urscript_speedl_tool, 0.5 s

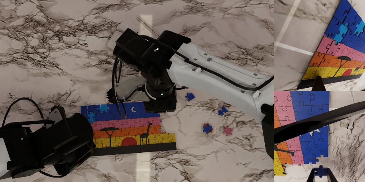R 62 826 252, 1 100 -5, -4 5 100, 18. L -90 843 147, 43 88 19, 72 -47 51, 0. Camera 859, 2 95 32, 100 -2 0

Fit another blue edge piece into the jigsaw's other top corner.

speedl(in_tool([-0.001, 0.001, 0.005, 0.00, 0.01, 0.00]), a=5) # right
rq_move(212) # right
speedl(in_tool([0.000, 0.000, 0.000, 0.00, 0.00, 0.00]), a=5) # left
rq_move(255) # left
